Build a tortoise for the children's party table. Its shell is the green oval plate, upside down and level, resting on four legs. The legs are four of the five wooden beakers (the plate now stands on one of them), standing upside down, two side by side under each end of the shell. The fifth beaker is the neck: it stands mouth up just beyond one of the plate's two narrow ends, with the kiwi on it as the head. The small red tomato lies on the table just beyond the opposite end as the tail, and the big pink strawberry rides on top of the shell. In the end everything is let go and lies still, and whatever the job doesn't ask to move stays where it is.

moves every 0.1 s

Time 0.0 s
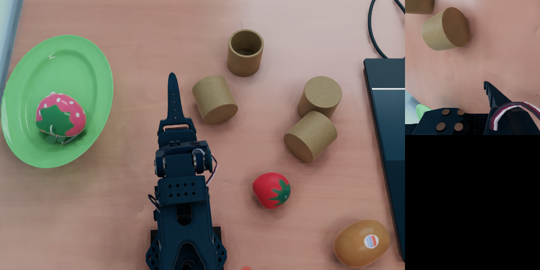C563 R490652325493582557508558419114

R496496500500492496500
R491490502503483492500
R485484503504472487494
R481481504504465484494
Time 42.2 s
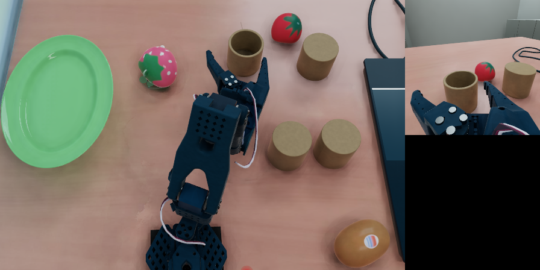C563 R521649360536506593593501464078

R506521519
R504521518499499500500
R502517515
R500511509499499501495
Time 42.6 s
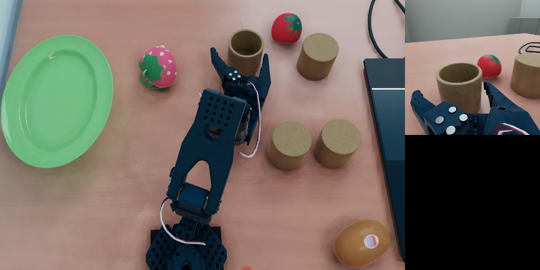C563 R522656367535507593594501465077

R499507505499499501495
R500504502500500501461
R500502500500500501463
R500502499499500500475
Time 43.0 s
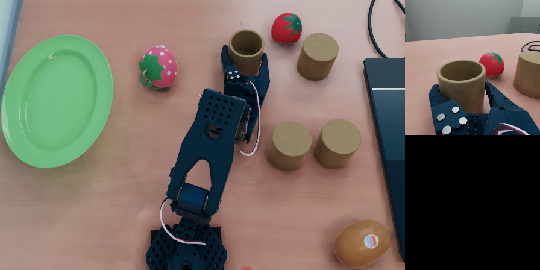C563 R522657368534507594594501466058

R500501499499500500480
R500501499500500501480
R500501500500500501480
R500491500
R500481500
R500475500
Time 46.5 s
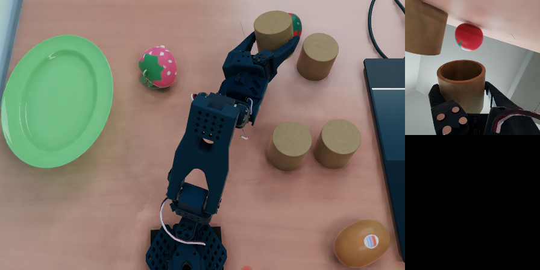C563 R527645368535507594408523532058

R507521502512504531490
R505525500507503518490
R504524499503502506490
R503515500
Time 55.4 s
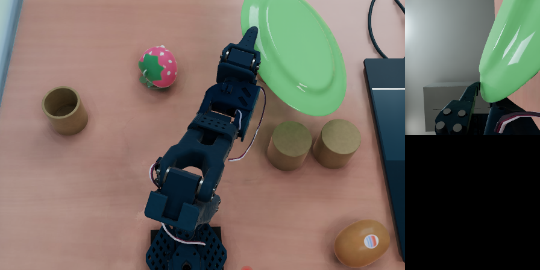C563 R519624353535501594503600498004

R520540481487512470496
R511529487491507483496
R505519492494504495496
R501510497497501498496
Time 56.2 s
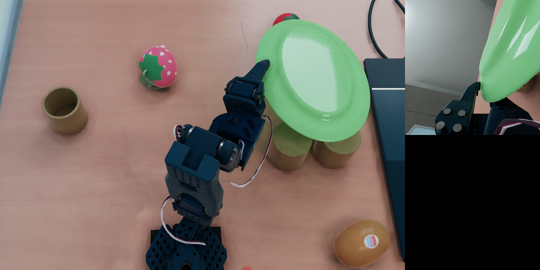C563 R523634348543501590524596487004

R501503499
hold
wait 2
R500503500
R501505501500500499496
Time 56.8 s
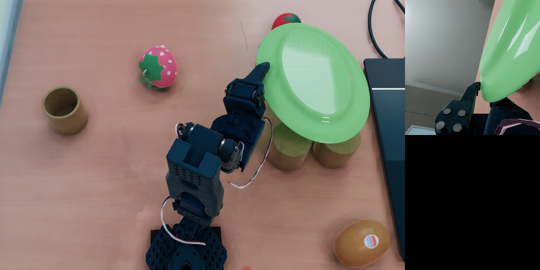C563 R523635348543502590525596486004

R500510501
R500515501
R500517501499500500496
R499515500498500501496
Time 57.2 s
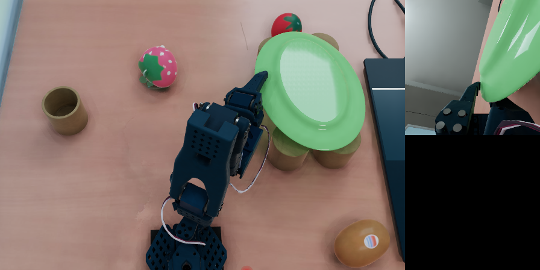C563 R523640348544501590526596486004

R500515500497500502514
R500516500496500502505
R500515500495500502515
R500512500496500502510
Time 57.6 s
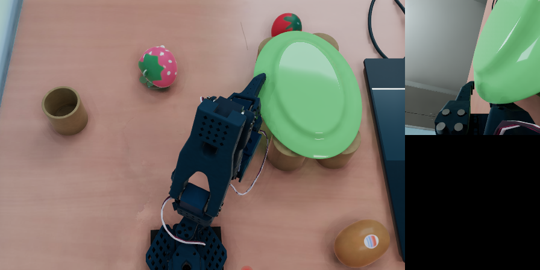C563 R523645348543506590524595482015

R500509500497500502515
R500506500498500502509
R500505500498500502506
R500504499
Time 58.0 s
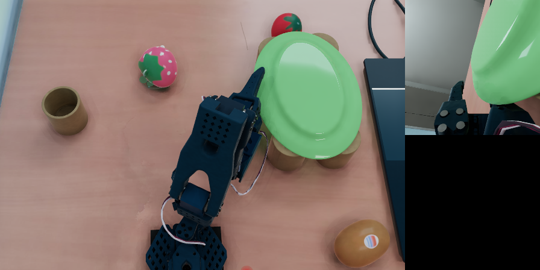C563 R524646348544506590524595482027

R499504499
R499504499
R499505499
R500503500
R499502500
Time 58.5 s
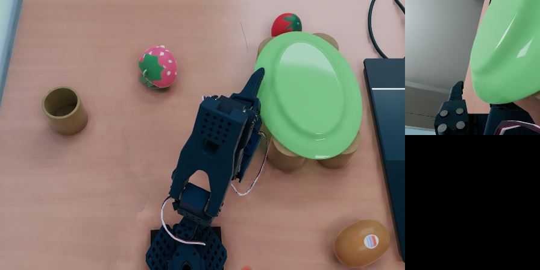C563 R523647348544507590524595481027

hold
R495500500500498500500
R491500501500496500500
R485501502498494500500
R479501502498491501500
R477496501498491504500
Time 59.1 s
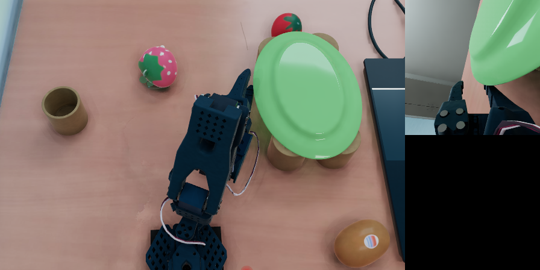C563 R517647349535511593524595480027

R477492500499491506500
R470492504499488517507
R463492508499486527507
R452491510498483534514
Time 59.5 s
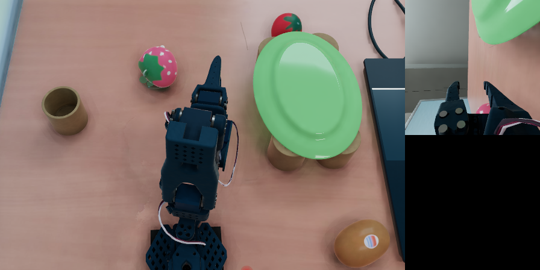C563 R503644351513520597497598481034

R445493511495482538510
R442494506491483538515
R442494500488485537510
R442495491483486536515
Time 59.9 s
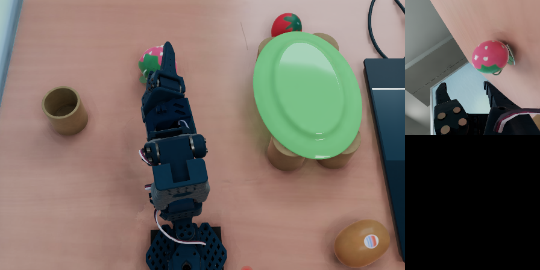C563 R479644352476534591450576458051

R442497485480487534511
R444499477477489530515
R447503471475490528510
R453503467475492524514
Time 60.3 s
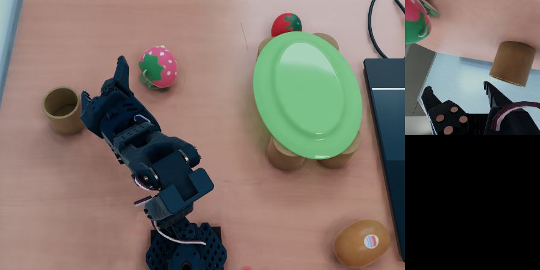C563 R456645342446546571433528431068

R459505465474493519510
R473503474481496512509
R483501482488497506500
R492500491494499503500
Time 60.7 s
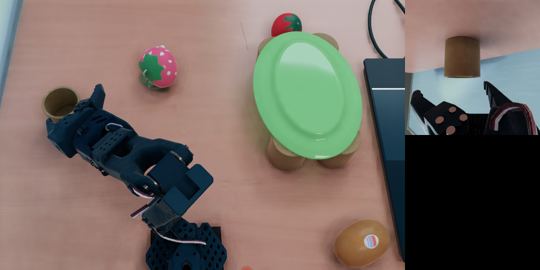C563 R446648333436553556434499425078

R497498498
R499498500
R499498500
hold
R499498500
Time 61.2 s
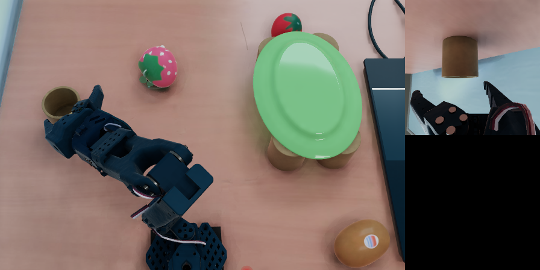C563 R446647332435553555434498425078

R499498500
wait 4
R499502500498499496500
R498505500495499493500
R496510504492500490500
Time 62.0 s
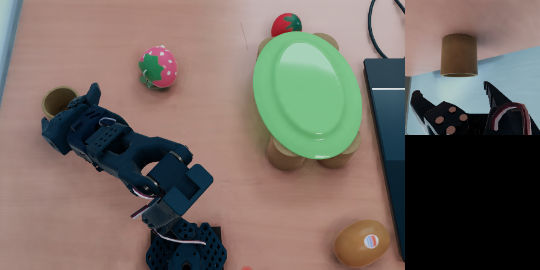C563 R445647333438558552435498424078

R495516506490500487500
R494518509494501492500
R494518512498502497500
R497514509500501499494
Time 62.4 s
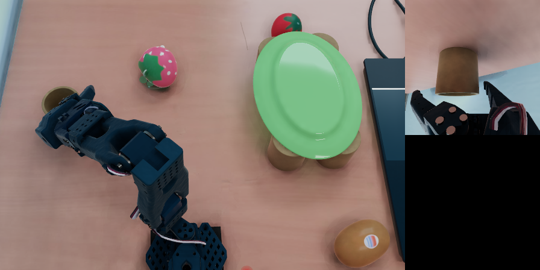C563 R442654336444568547434498425077

R499508506501501500494
R501504503500501499461
R502502502500501499464
R501502501500500499475
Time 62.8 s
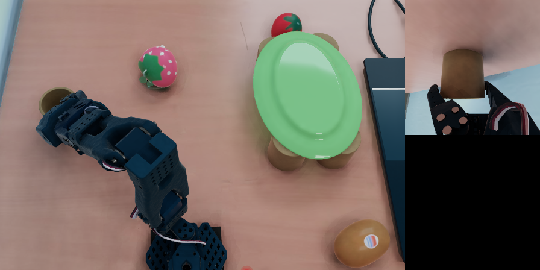C563 R442655337444568548433498425060

R501502501500500499479
R501502501500500500479
R501502501500500500479
R501493500
R501482500
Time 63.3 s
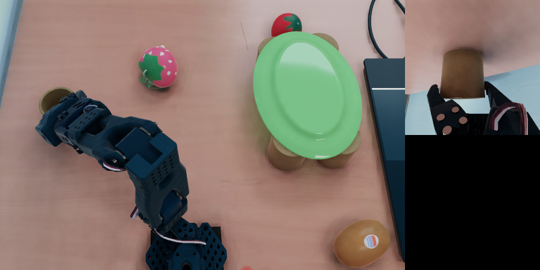C563 R442654336446570547433498425060

R500475500
R499471501
R500483501
R498492501
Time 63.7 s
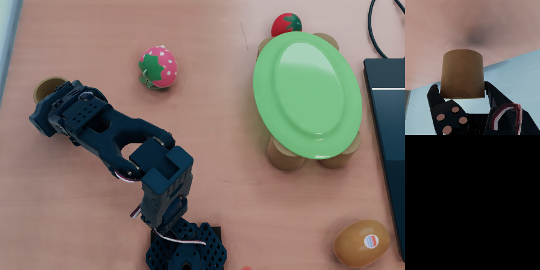C563 R442647336445569547433498425060

R499496501
R499496501
R500497501
R500497501
R499497500
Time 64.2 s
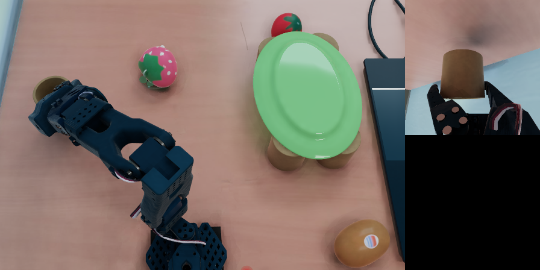C563 R442647336445569547433498425060

R499498500
hold
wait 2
R505494507500503500490
R509490513500506500490
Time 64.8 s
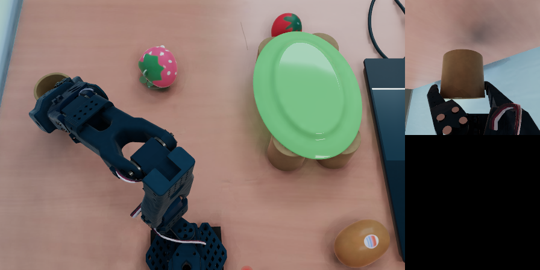C563 R443645338446569549431498427060

R522479524500513500490
R534470532500518500490
R543463532501521501490
R550462527500522500490
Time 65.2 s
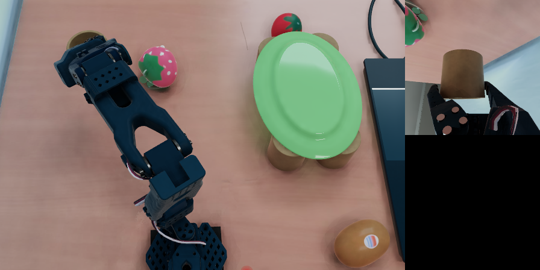C563 R459633350462570561415498448060

R554461518501523501490
R557462510501523501490
R559467501501524500490
R562472495501525500490
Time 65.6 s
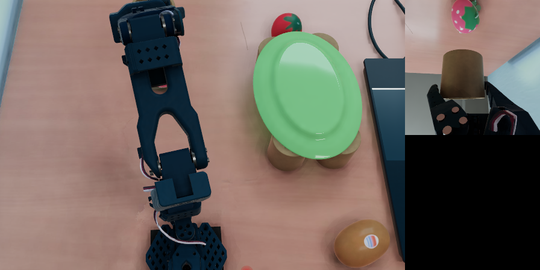C563 R484618353485569571402498481060

R565484489499528500490
R569493486499531500490
R567499478499532500490
R565502471499534501490
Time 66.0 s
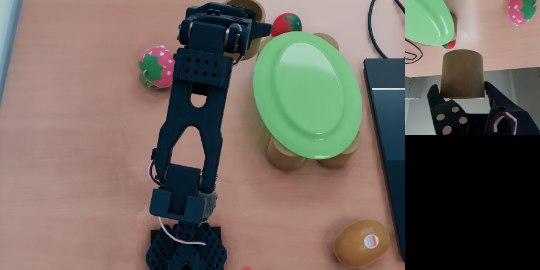C563 R513614345518568571404498526060

R559503464499534501490
R554503458498533501490
R545502452499533501490
R540503448499533501490
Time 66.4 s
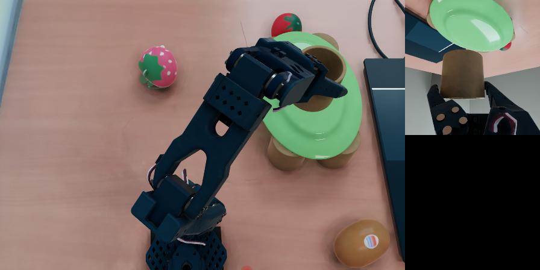C563 R535614326550569553428499569059

R531511454500529500490
R525520461500525500490
R517536474500517501490
R511550484500511501490
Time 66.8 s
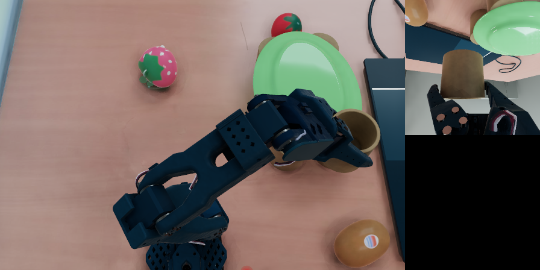C563 R544625312564568535452499588059

R503558487499507503490
R498557488499506502490
R497552492499504502490
R497545495499502503490
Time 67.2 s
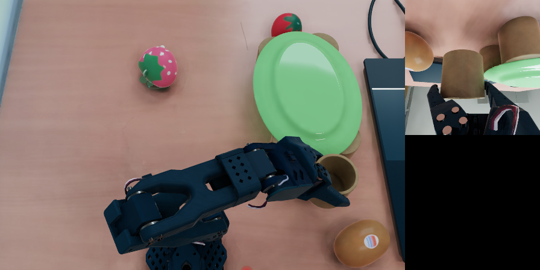C563 R544645309566568532458499591059

R498536497
R496530497499501503490
R497519498
R497511498
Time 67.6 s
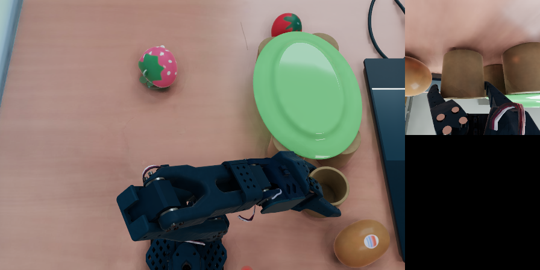C563 R544654308566568531458499591059

R497506501500499502516
R495504504500497502516
R496504503500498502513
R497504501
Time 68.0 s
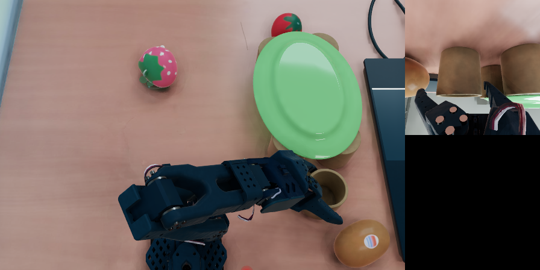C563 R543654309566568532457499590074

R497504499
R497504499
R497504499
R497505499
R499502500
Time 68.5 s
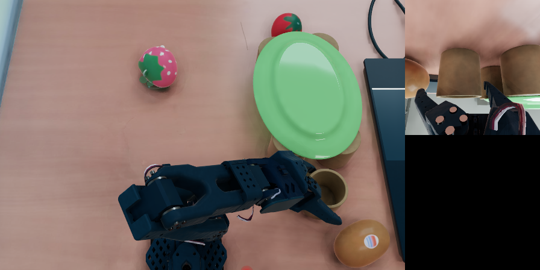C563 R543655309565569532457498590074

R499502500
R499502500
hold
hold
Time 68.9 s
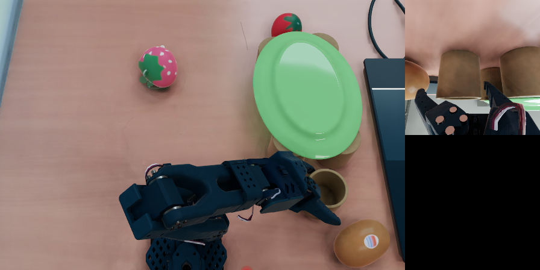C563 R543655309565569532457498590074

hold
R499496500
R498491499500499499500
R495481497
R492475495
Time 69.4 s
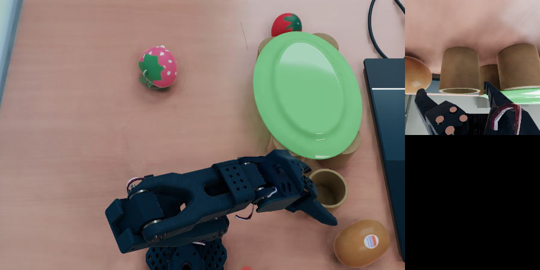C563 R540652308563571531457498590074

R494469494496498500500
R497464492493497501500
R508470491486495505500
R518479491481492510500
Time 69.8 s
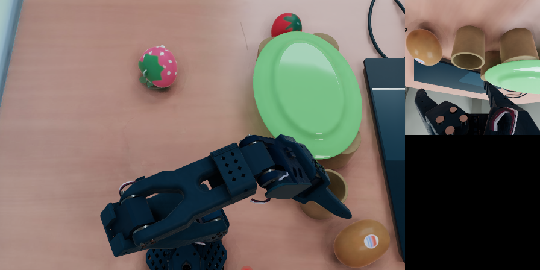C563 R541640305556579524450509586074

R523493491481491515500
R525501491483490515500
R519504493489492511500
R513503495494496506500
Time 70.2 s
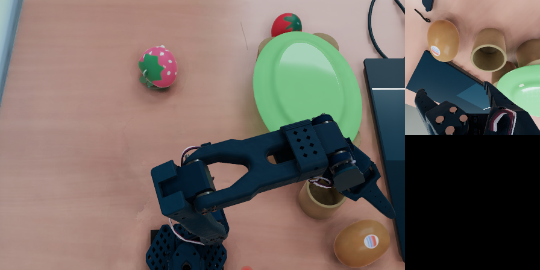C563 R549640302537592512438516577074

R505501497497498503500
R501499498
R500498499
R500498499
R501498499
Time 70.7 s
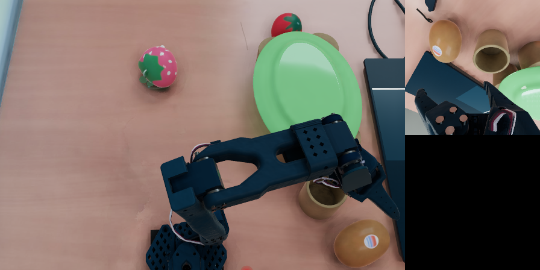C563 R550641302535593511437515576074

R501498499
hold
hold
hold
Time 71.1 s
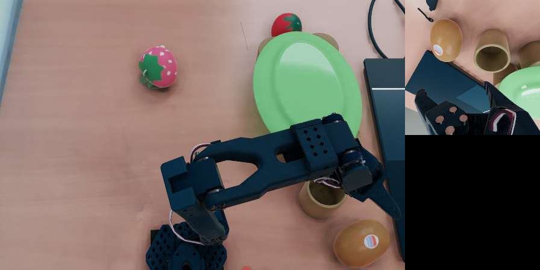C563 R550640302535593511437516576074

R502502494499503502500
R504505488498506505500
R506515481497510510500
R508523475497513514500
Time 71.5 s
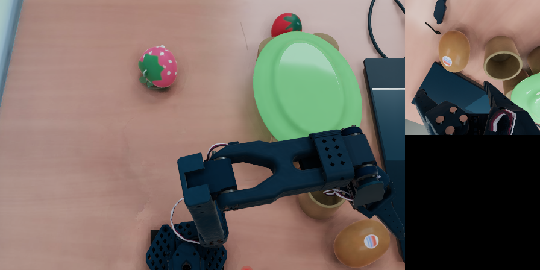C563 R552644296527596505444512582074

R506531479498511511500
R505535486499507507500
R503531492500504504500
R501526495500503502500
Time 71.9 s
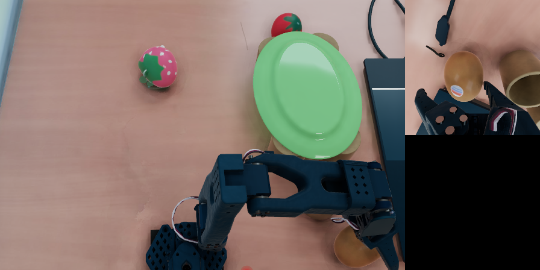C563 R554657290518598501451508587074

R501516497500502501495
R500509498500501502495
R501504500500501500461
R501502500500501500463
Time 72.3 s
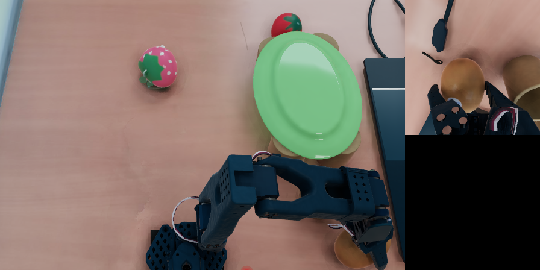C563 R554660289516599501452507588056

R500501500500500500475
R499502500500500500481
R500501500500500500481
R501501500500500499481
R501490501
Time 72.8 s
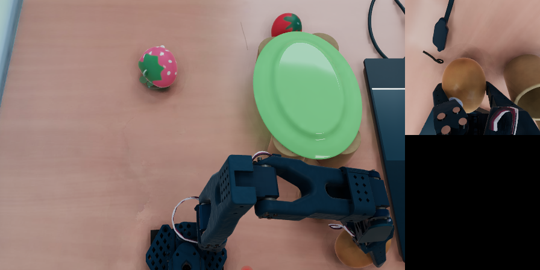C563 R554660289516599501452507588052

R502479501
R501474500
R501472500500500497490
R500484500
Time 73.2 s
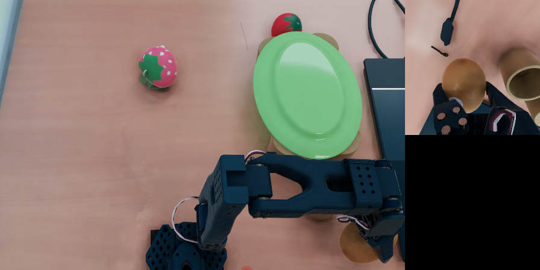C563 R554652289515599501452507588052

R502493500
R501497500
R501497500
R500497500
R500497500
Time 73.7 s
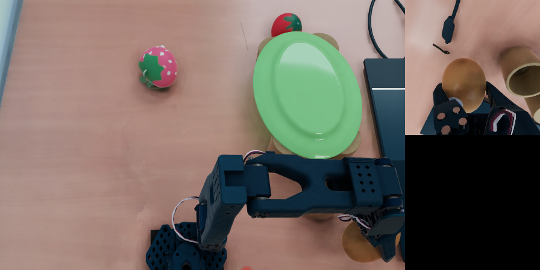C563 R554651289516599501452507588052

R500497500
hold
hold
hold
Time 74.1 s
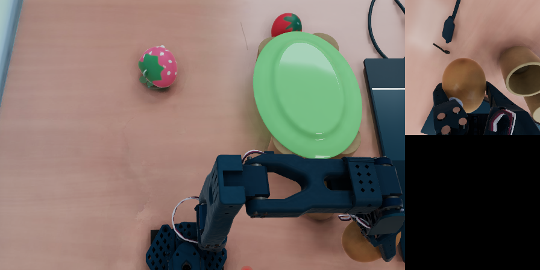C563 R554651289517599501452507588052

hold
R498495507500496500490
R495490514500493501490
R485482528500485503490
R476477537499480505490
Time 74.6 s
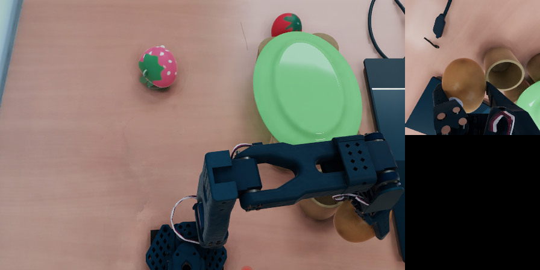C563 R549645297512599503440505580052

R475486533499480505490
R476497524498483506490
R484509513498490505490
R493517506499496503490
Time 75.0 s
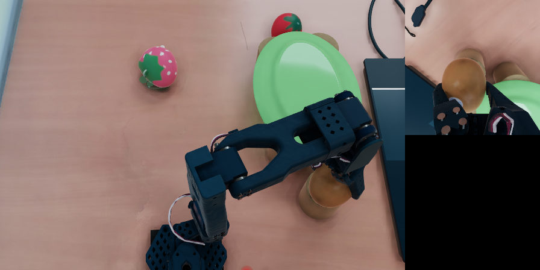C563 R542644305505600502425502566052

R498514502
R499508501
R498504502500498501519
R496502504500497500519
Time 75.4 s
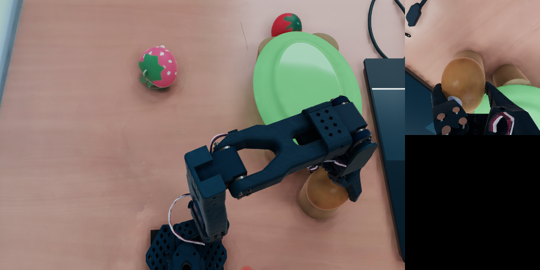C563 R541647306505600502424502565061

R497501503500498500515
R499502501
R499503501
R499502501
R499502501
R499502501
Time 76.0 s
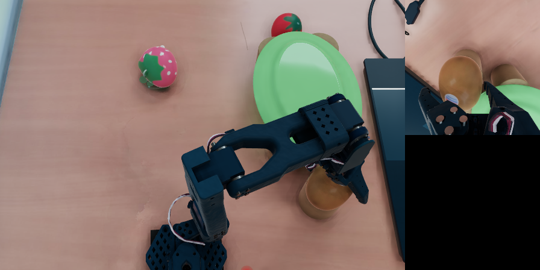C563 R541646307505600503423502564070

R499502500
hold
hold
hold
R500495500
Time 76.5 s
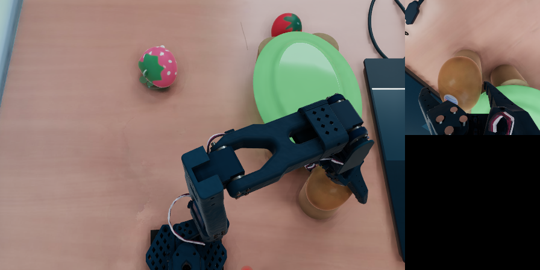C563 R541647307505600503423502564070

R500489500
R499482507502498496500
R497477514505495492500
R491488531508489489500
